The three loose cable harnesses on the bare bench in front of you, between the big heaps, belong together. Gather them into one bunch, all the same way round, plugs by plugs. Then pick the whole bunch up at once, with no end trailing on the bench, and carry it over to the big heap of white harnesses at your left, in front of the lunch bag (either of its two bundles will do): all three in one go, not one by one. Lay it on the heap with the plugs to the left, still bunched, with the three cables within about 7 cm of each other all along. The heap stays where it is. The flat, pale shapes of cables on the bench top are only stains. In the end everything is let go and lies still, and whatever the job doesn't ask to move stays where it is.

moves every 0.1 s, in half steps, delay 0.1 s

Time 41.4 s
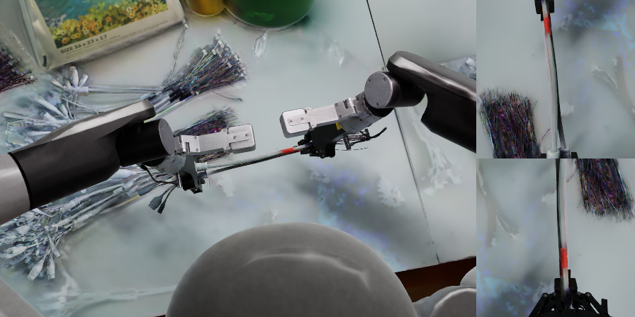C575 R536747319454588488474500597012e626661283 L482747307526597504519499402033e410643265

R430504495 L429502505e461508459
R434504494500500500490 L433502506e461516459
R436506494 L435502504
R432506496498502500490 L431502504500502500490
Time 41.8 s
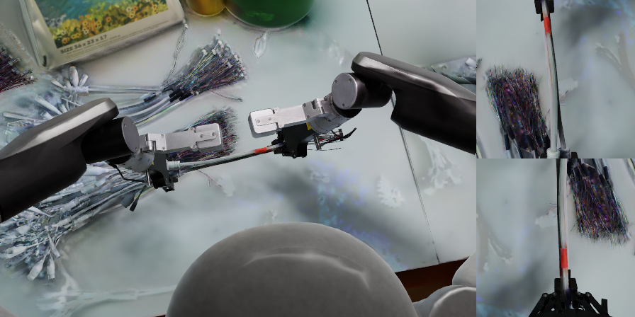C575 R522747320453588489475499597012e618663291 L468747307526597504518500402033e403644257

R432504494 L431502506
R432504494 L433502506e469520458
R430506495e450528528 L429502505e467528456
R436506496500500500490e453528524 L435502502
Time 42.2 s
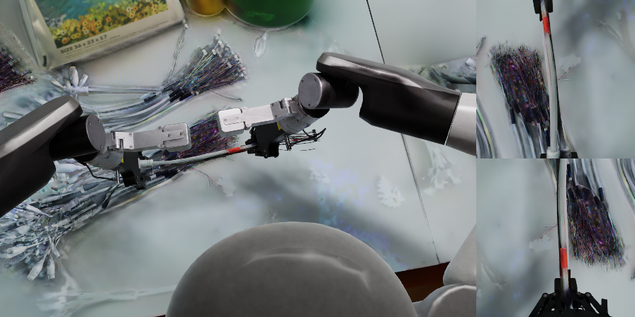C575 R508747320453588489476500597012e609665297 L454747308525597504516500401033e398645250

R434508492 L433502504500500500490
R428506493498502500490 L429502503
R432504494 L431502506502502500490e482522466
R433504492 L431502504e482528468
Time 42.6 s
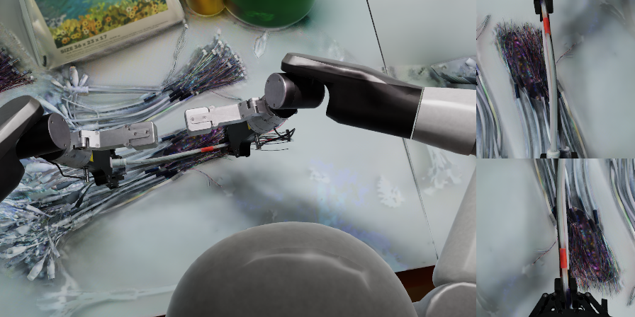C575 R495748320453588489478500597012e598669302 L441748308525597504516500401033e394647243

R430506493 L431506504
R436506494 L435506504
R438522492500502500490e445532507 L439520503
R440536493e443540503 L439534501500502500490
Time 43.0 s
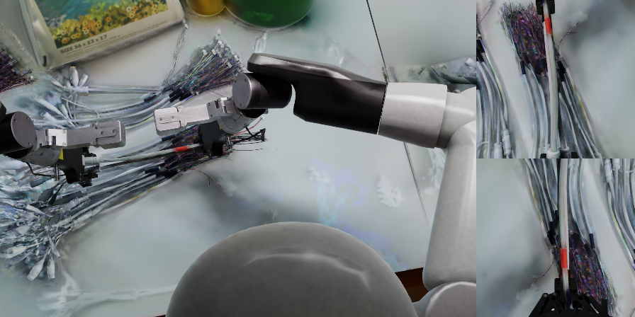C575 R482749320453588490478499598012e587671305 L427748310526597505515501401033e392650238

R459532487 L458530497
R481534492 L480534498e500524504
R493542495 L494542499e501528510
R499546492 L499544496
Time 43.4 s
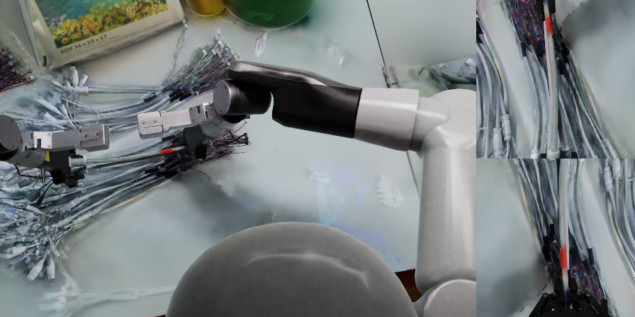C575 R474755320453588491479499598012e580676306 L420755310525597505515501401033e392653238

R499530492 L500526498
R501524494 L500520500
R500524496 L500522502
R501526494 L502522500
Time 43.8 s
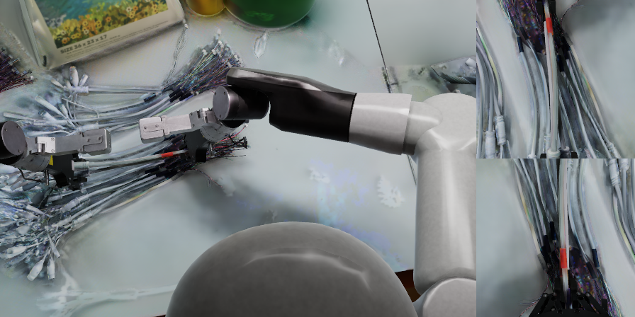C575 R474760320453588490479499598012e578679305 L420760310526597505515501401033e392656240

R501522494 L502520498
R501520494 L502520496
R501520494 L500520496
R501520494 L500520496
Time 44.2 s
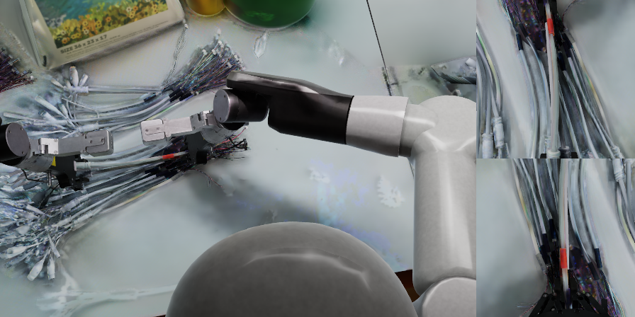C575 R474764320453588490479499598012e578681305 L420763310526597505515501401033e392657241

R501516494 L500518496
R501510494 L500514496
R500506496 L501510494
R500506496 L501506494
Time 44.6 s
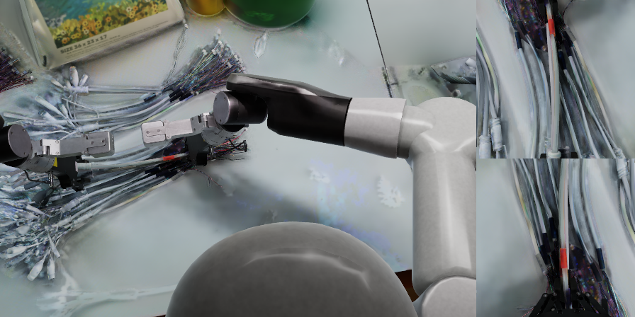C575 R474766320453588490479500598012e577682305 L420765310526597505515501401033e393658242

R501506494 L501506494
R500504496 L501506494
L501506494
L500506496
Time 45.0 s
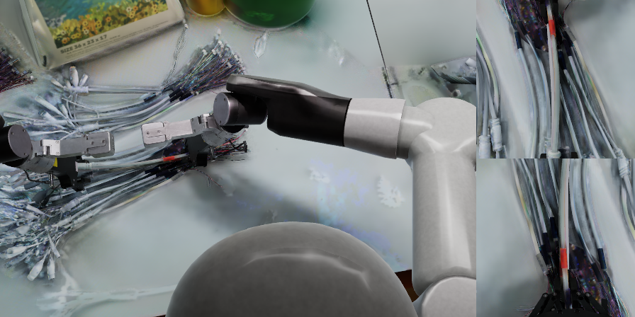C575 R474766319453588490479500598012e577682305 L420765310526596505515501401033e393658242

L500504496
L500502496
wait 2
R496500503500498500490 L496504498498498500490
R491500509500494500490 L492506497498496500490
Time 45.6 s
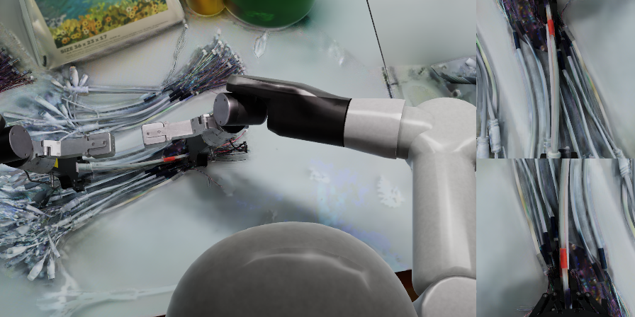C575 R474767319453588490479500598012e577682305 L420766310526597505515501401033e393658242

R489498511500494500490 L490506497498494500490
R491496509 L492504497
R491498507500496500490 L491508495500494502490
R489500509500494502490 L491512495500494502490
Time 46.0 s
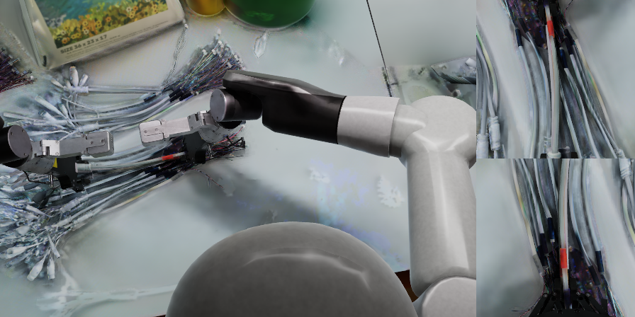C575 R473767321454588488475500597011e574682305 L419766310526596505517501401033e393658242

R491498507500498502517 L493510495498496500514
R496496501500500500517 L495504495498498500509
R496496500500500500514 L495502495498500500507
R498496502 L499500496
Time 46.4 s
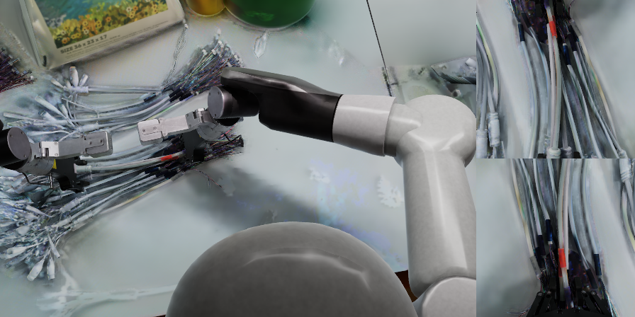C575 R472768321454588487474500596025e573682305 L419768310526597506519501402040e393659242

R500496502
R500496502
hold
hold
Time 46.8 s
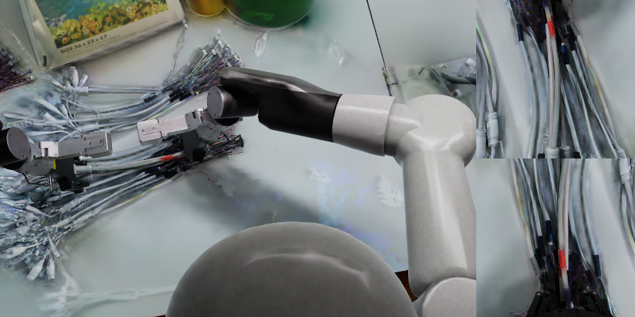C575 R472767321454588487474500596027e573681305 L418768309526597505519500402040e393659242

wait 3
R500486500 L498486500
R500470500 L498470500
R503448504 L495448507502498500506
R509436505 L494430517506500501506
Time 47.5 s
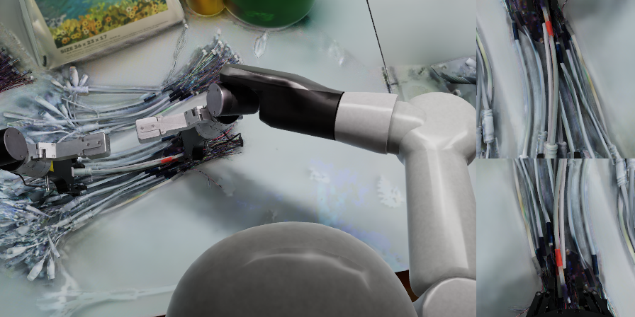C575 R472763321454588487474500597027e574679306 L418765307525597503519497402042e392658240

R527432513502500500509 L477424527506500501506
R544436519502500500509 L464424534
R561442528500500500513 L445430542506500499500
R569446529500500500509 L436434543506500499500
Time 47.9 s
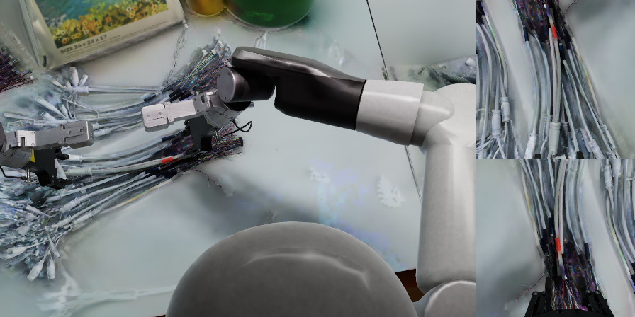C575 R479750323454588487473501596036e581672306 L412752309525597502519497402048e391654237

R573448531502502500512e566478488 L434436544506498501500
R573450529502500500508e564480486 L438436545506500501500
R542470517500500502505 L464458534506500501500
R513490510 L493480523506500499500
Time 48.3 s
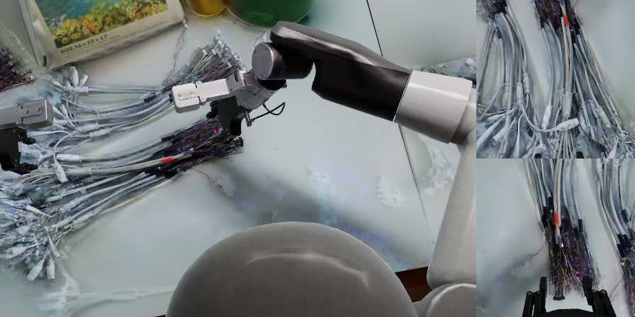C575 R492740328454588487473501596049e593667304 L398742314525597503520498402049e392652239

L506490513
L504490513
L505490511
L505490511
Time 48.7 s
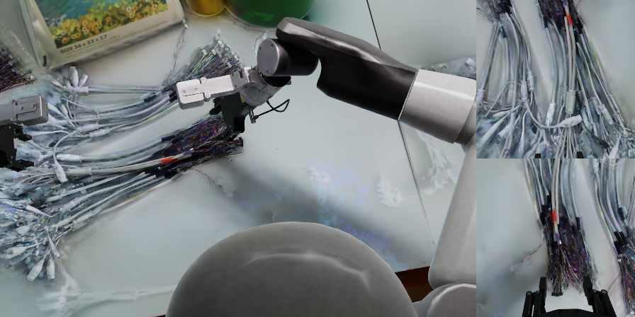C575 R493740329454588487473500596049e594667304 L398741315525597504520498402049e392652239

L505494509
L503494508
L501496504
hold
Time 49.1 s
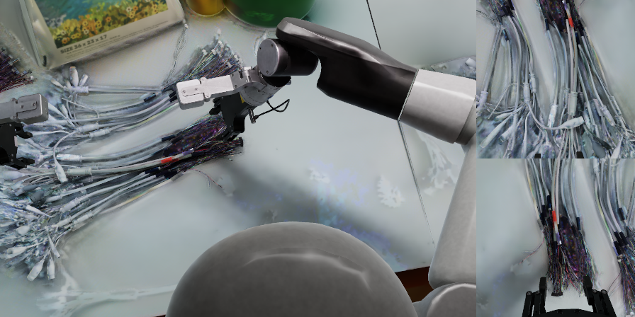C575 R493740329454588487473500596049e594667304 L398741316526597505519500402049e392651239

hold
hold
hold
hold
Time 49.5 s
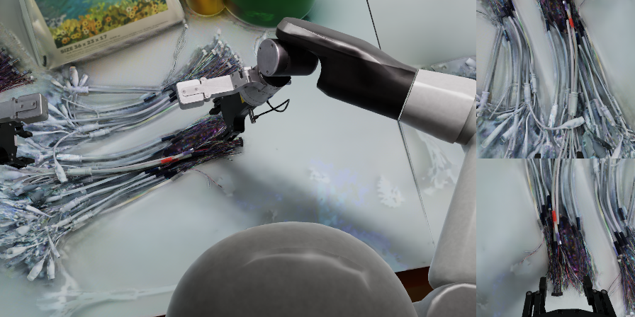C575 R493740329454588487473500596049e594667304 L398740316526597505519500402049e392651239

hold
hold
hold
hold
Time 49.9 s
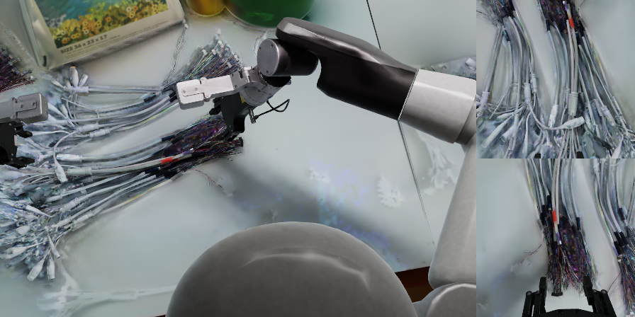C575 R493740329454588487473500596049e594667304 L398740316526597505519500402049e392651239

hold
hold
hold
hold
